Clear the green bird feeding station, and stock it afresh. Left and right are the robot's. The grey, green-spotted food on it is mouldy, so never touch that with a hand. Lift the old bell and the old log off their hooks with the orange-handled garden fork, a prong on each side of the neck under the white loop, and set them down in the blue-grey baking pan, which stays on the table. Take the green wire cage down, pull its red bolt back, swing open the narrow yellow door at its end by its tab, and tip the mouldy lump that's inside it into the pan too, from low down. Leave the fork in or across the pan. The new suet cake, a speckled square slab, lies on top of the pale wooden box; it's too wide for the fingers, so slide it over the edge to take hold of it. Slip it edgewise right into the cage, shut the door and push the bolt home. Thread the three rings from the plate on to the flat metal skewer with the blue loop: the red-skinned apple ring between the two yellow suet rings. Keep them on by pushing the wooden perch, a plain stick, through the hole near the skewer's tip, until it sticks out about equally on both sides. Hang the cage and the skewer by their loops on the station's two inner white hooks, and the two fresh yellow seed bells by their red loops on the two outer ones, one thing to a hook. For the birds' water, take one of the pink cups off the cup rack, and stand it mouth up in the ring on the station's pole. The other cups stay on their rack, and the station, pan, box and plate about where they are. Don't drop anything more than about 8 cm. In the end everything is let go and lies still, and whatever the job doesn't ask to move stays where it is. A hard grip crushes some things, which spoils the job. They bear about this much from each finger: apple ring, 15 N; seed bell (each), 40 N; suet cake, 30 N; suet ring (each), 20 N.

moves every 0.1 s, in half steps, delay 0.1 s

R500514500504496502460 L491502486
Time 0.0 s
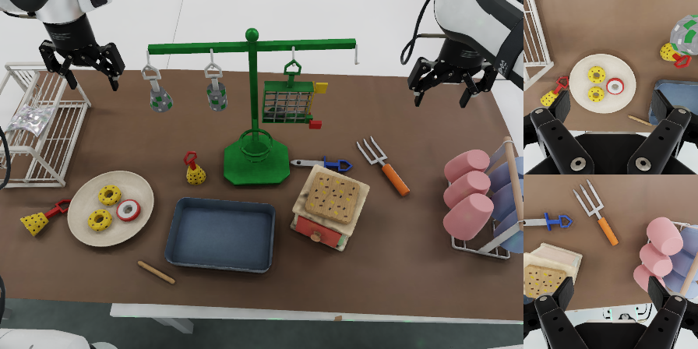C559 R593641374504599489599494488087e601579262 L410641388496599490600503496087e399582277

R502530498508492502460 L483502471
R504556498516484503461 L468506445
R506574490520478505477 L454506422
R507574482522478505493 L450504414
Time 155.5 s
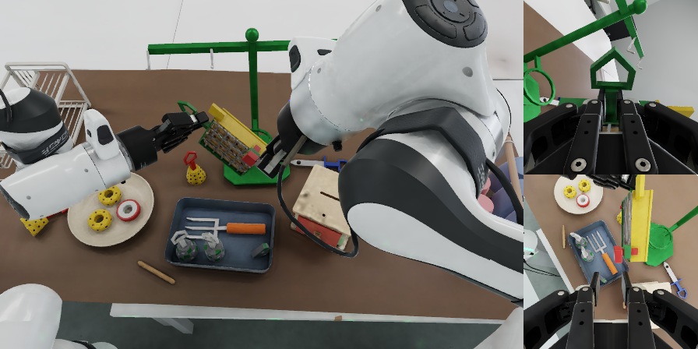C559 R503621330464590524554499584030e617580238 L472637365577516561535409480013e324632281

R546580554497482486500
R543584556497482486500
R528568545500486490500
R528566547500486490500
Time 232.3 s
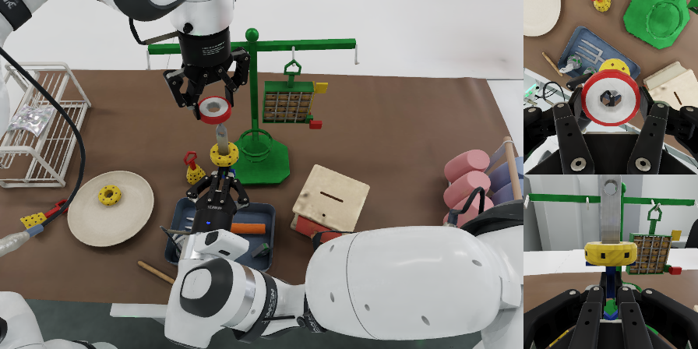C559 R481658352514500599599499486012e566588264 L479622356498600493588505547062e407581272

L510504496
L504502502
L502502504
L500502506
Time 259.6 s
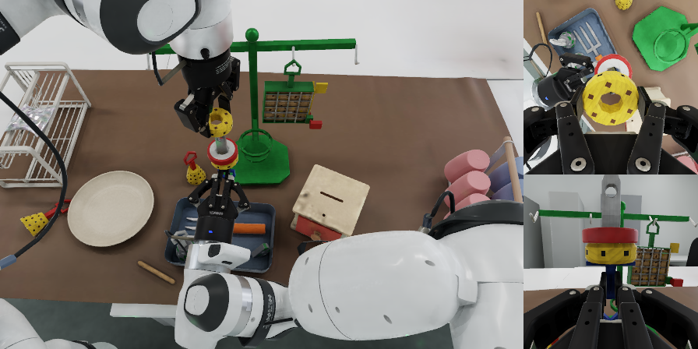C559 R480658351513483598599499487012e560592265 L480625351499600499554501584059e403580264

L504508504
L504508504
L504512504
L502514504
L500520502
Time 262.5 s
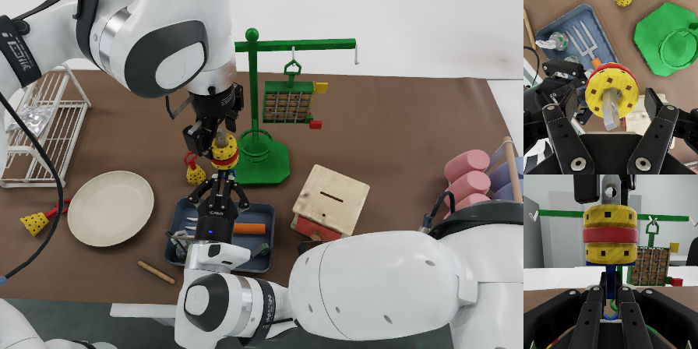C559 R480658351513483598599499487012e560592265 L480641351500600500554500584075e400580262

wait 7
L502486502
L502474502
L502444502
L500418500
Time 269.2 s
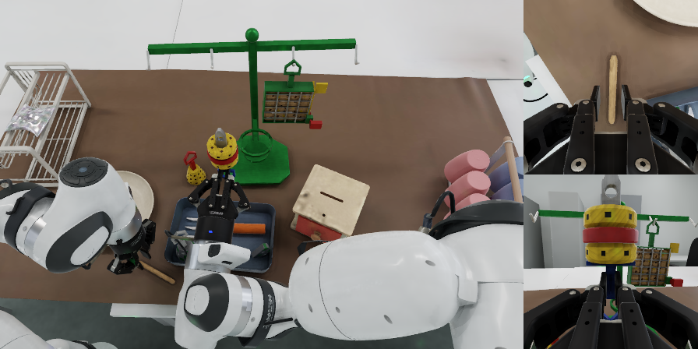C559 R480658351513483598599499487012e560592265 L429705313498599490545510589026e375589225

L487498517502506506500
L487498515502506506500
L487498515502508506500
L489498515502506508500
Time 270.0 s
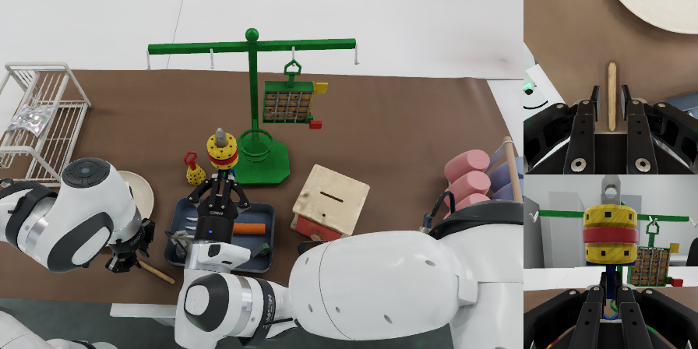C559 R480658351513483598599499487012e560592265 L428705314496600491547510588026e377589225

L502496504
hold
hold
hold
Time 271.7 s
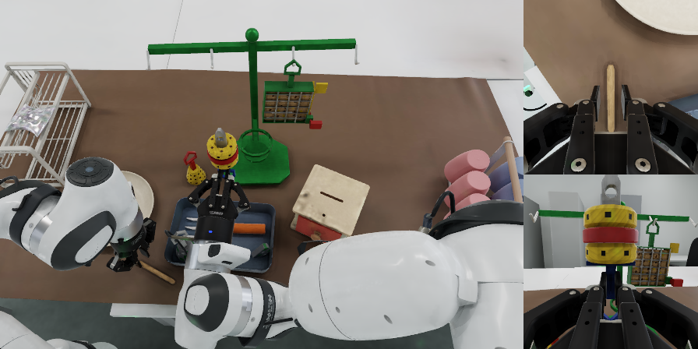C559 R480658351513483598599499487012e560592265 L428707314495599490547511587026e378587227

L498542496
L498536498
L498532498
L498528498
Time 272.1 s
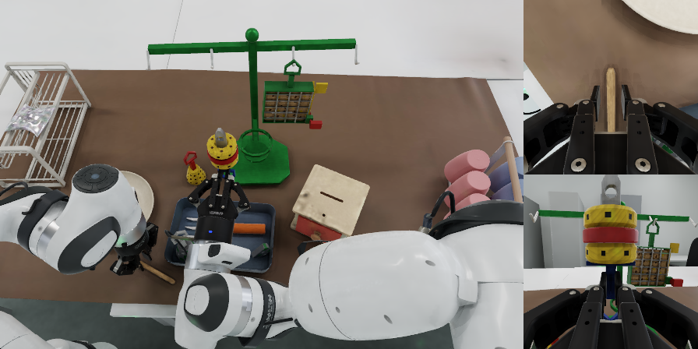C559 R480658351513483598599499487012e560592265 L428712314495599490548511587026e380586230

L498526498
L498526498
L498522498
L498518498
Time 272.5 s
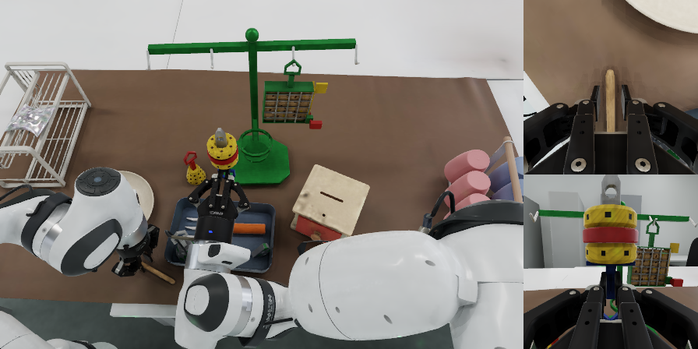C559 R480658351513483598599499487012e560592265 L428714314495599490548512587026e381585232

L498514500
L498512500
L498510498
L496506498
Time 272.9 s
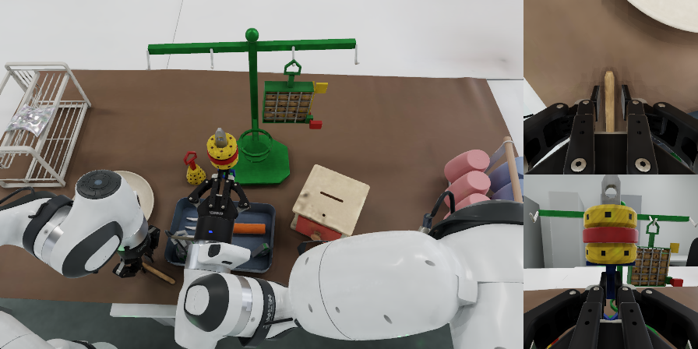C559 R480658351513483598599499487012e560592265 L428715314495599491548511587026e381585233

hold
hold
hold
hold
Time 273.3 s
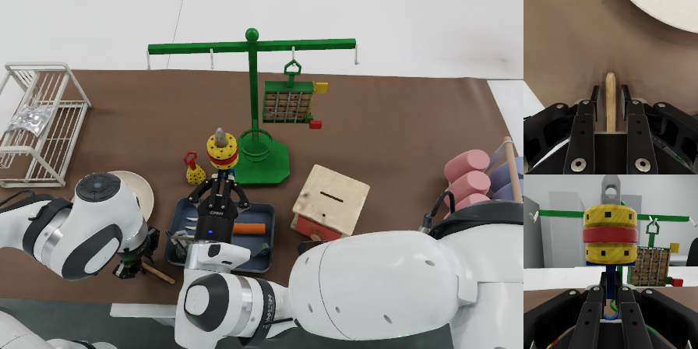C559 R480658351513483598599499487012e560592265 L427716313495599491548510587026e381585233

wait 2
L502498500
L502500500
L502502500
L500504500
L500506498
L500506498
L500506498498500500473
L500506498498500500473
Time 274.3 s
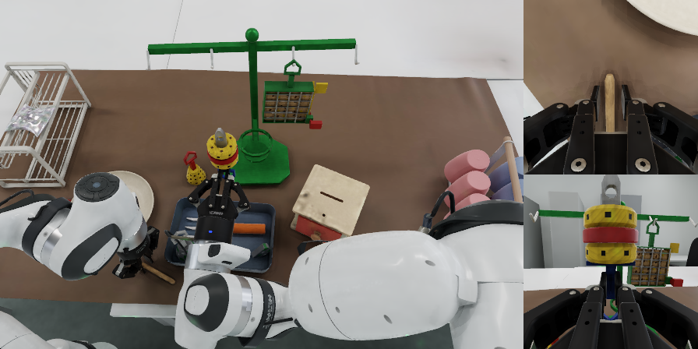C559 R480658352513483598599499487012e560592265 L427716314495600491547510587026e381585233

L500506498498500500474
L500506496498500502490
L500506496498500502490
L500506496498500502490
L500506496
L500506496
L500506496
L500506496
L500500496
L500494496
L500474496
L500454496
L502430498
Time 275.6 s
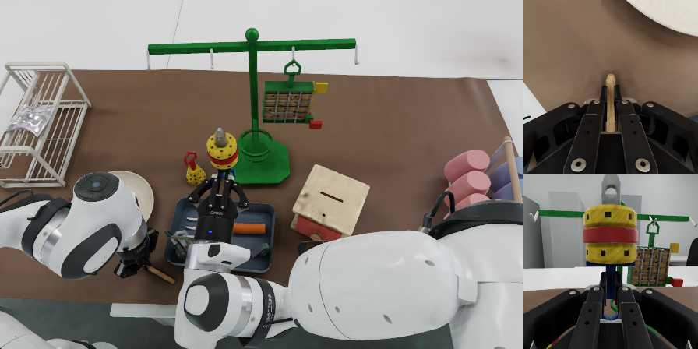C559 R480658352513483598599499487012e560592265 L427716313495599490547511588009e381585232

L504408504
L506408506
L508416504506500498490
L508438500506502496490
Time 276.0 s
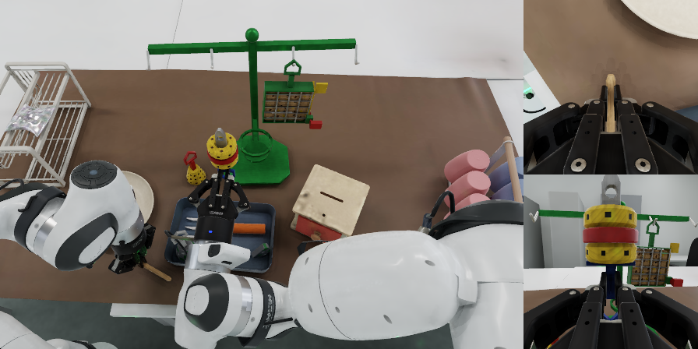C559 R480658352513483598599499487012e560592265 L426709314494599489547513587009e379586229

L506456498
L506466496
L506472496
L506474496
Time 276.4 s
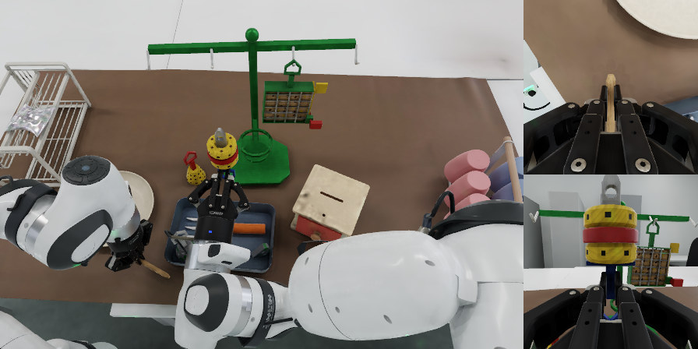C559 R480658351513483598599499487012e560592265 L426705314495599490547511588009e377588225

L506476496
L508476498
L508480498
L506488498
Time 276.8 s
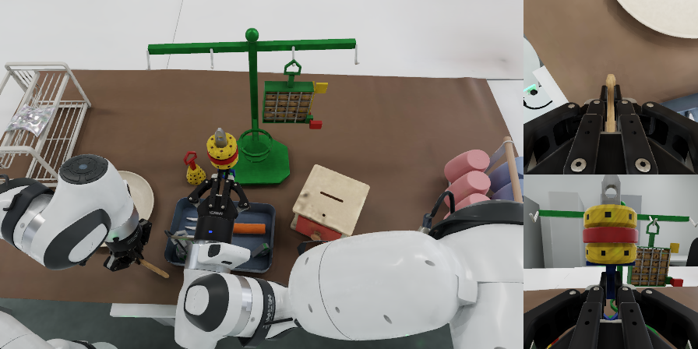C559 R480658351513483598599499487012e560592265 L426703314495599491547511588009e376589224

L506496498
L504502498
L504506498
L502506498
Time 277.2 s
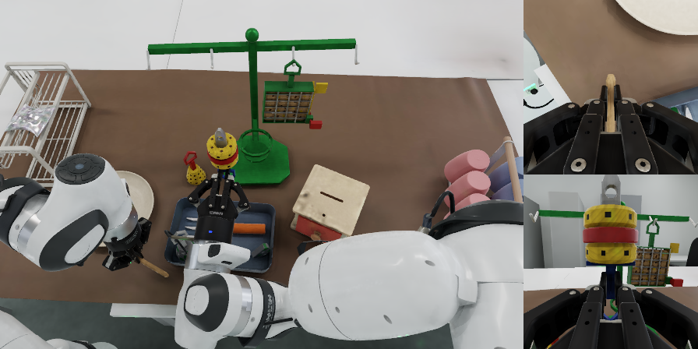C559 R480658351513483598599499487012e560592265 L427701314495600492548510587009e375591222

L502506498
L502506498
L502506498
L502506498
L502506498
L502506498
L502504498
L504504500
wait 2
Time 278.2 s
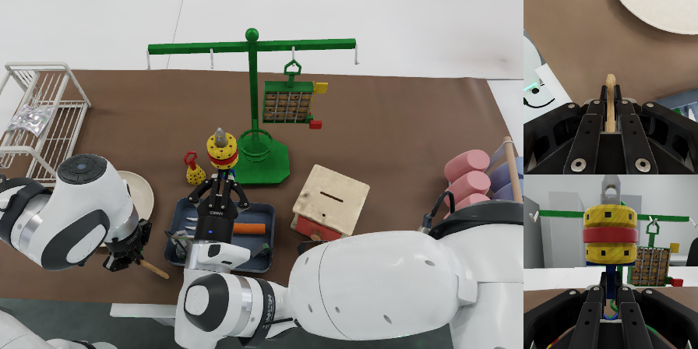C559 R480658351513483598599499487012e560592265 L427702313495599490548511587009e375590223

L502498504
L502498504
L502498504
hold
hold
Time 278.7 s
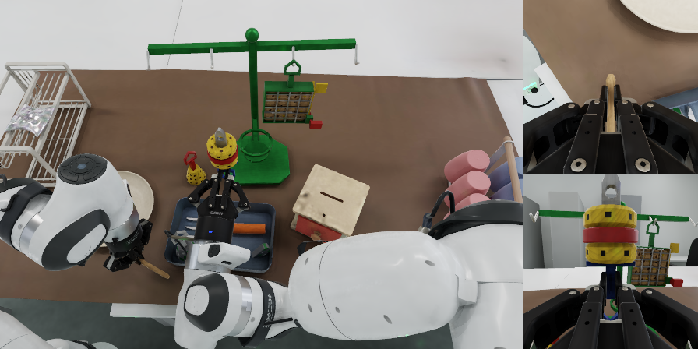C559 R480658351513483598599499487012e560592265 L427702313495599491548510587009e375590223

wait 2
L502482504500504500490
L504464506500508500490
L511422514502516496490
L515386517502522496490
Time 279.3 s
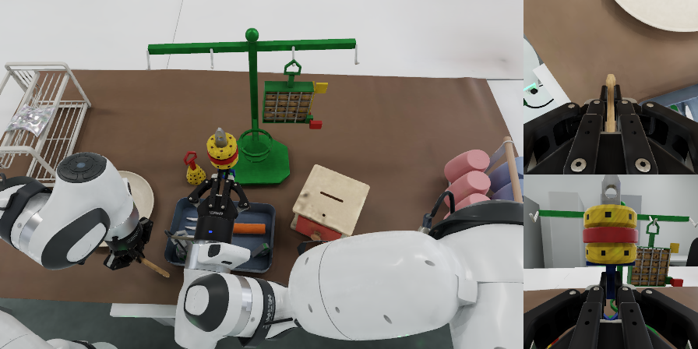C559 R480658351513483598599499487012e560592265 L428700314496600491550510586009e375590223

L519354519504528492490
L519336519506532490490
L519328517506534490490
L517328515504536490490
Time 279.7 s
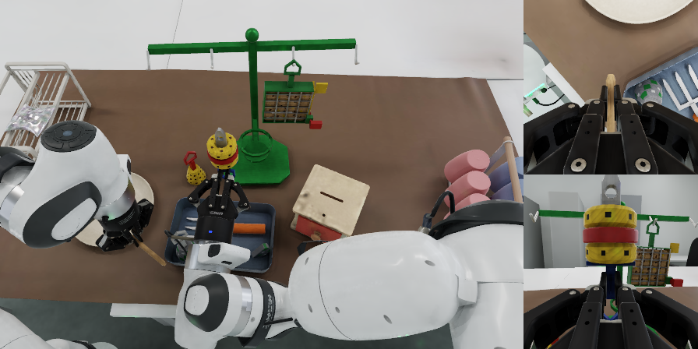C559 R480658351513483598599499487012e560592265 L431682318497600494562507578009e373591222

L515330517504536490490e482504507
L513334519502534490490e491494518
L511336522502534490490
L511336524500534492490
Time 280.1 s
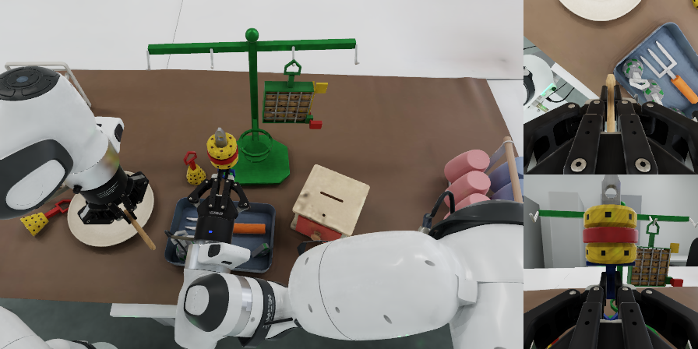C559 R480658351513483598599499487012e560592265 L435657321502600498577500564009e370592222

L515340529500534492490
L520344535498534494490
L532368553498534494490
L543390568496532496490
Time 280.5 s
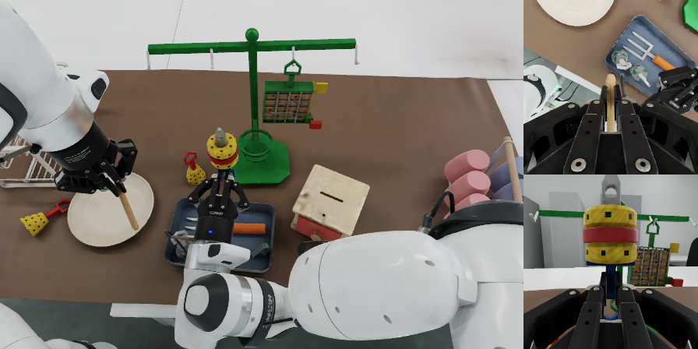C559 R480658351513483598599499487012e560592265 L438633324508600501587493548009e370591226

L552430580496528498490e556450598
L556462586496524498490e564454595
L556482588496522500490
L539490570496514500490
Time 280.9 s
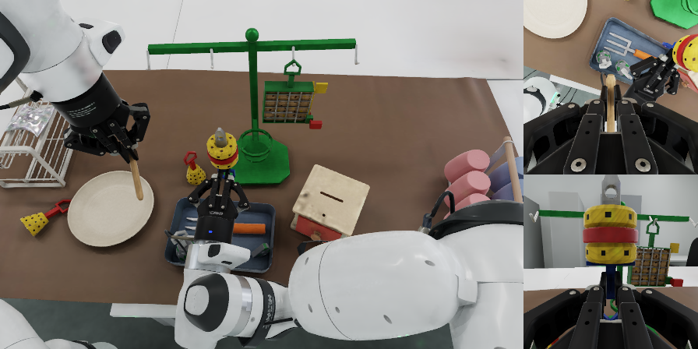C559 R480658351513483598599499487012e560592265 L447623333511599500594490533009e375585237

L537490570498512498490
L539488572500514496490
L546488580502516496490
L535490568500512496490
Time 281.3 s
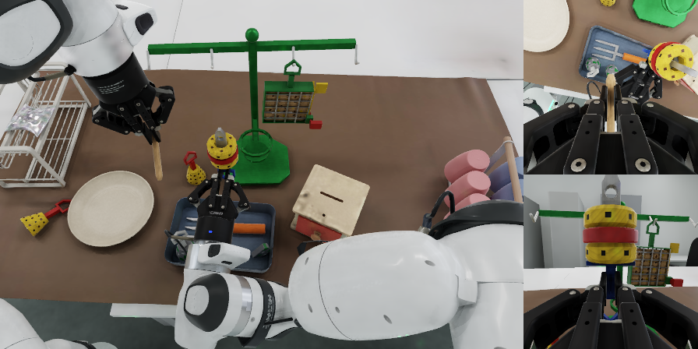C559 R480658351513483598599499487012e560592265 L455623343512599499597488523009e382581246

L541492572500514498490
L546494578500514498490
L550492586502516496490
L539492574500512498490
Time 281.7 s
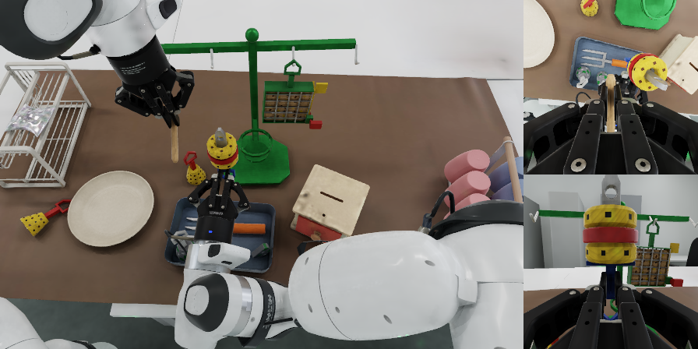C559 R480658351513483598599499487012e560592265 L462623352515599499598486514009e388580254

L541496576500514498490
L544500578502514498490
L550500586502516498490
L537500572502512498490
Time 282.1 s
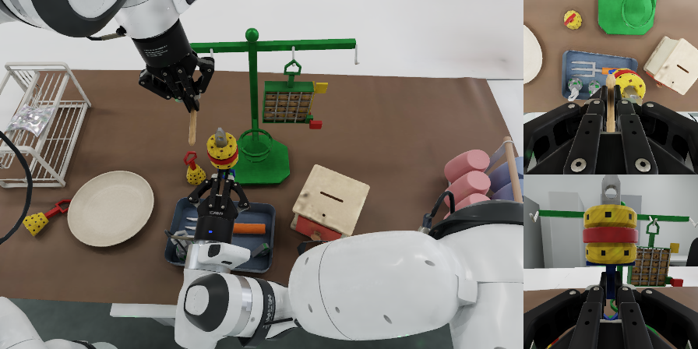C559 R480658351513483598599499487012e560592265 L470623361517599498598483504009e396580263

L539508574502514498490
L541514576502514498490
L544518578502516498490
L531514567502510500490
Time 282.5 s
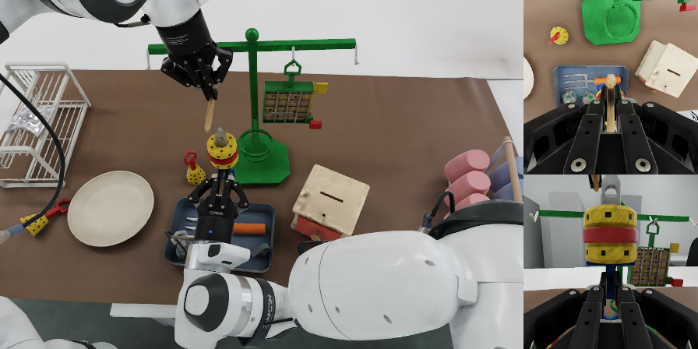C559 R480658351513483598599499487012e560592265 L478625369519598497598481495009e403581271

L529520561502510500490
L524520551504508500490
L518518545504508500490
L507518528
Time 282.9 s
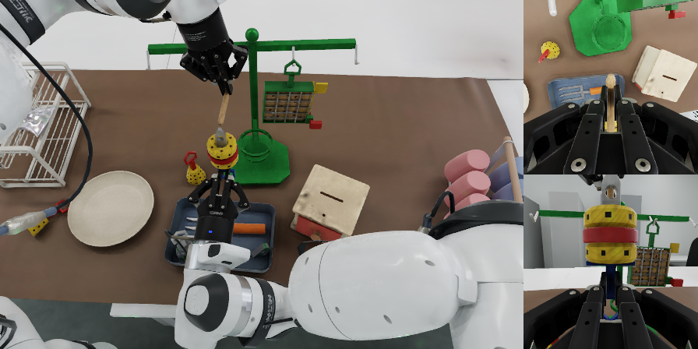C559 R480658351513483598599499487012e560592265 L484630376520598496597479488009e409583277

L499516514
L492510506
L488510499
L486512495
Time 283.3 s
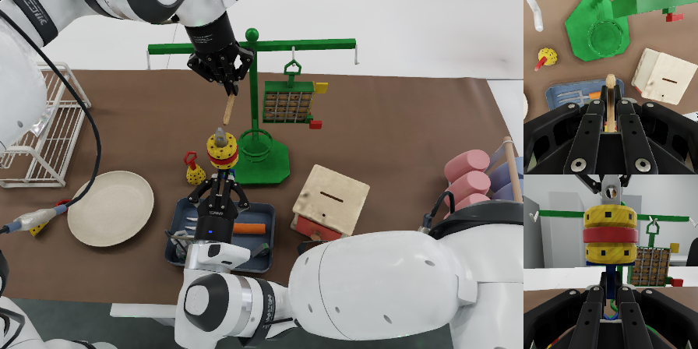C559 R480658351513483598599499487012e560592265 L486632378520598497597479485009e411584279

L484516491
L481516489
L479514485
L477510483
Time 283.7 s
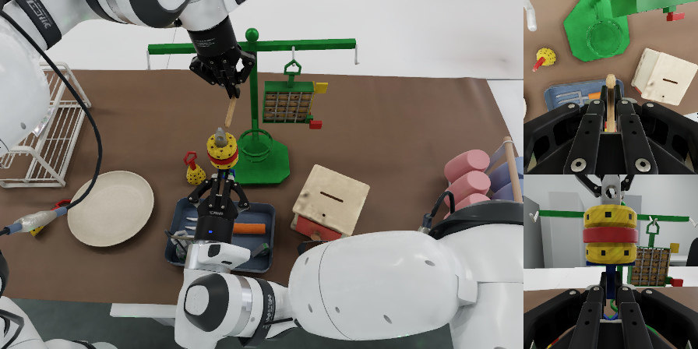C559 R480658351513483598599499487012e560592265 L487634378520598496597479485009e411584279

L477506485
L477502487
L478502491
L478502493
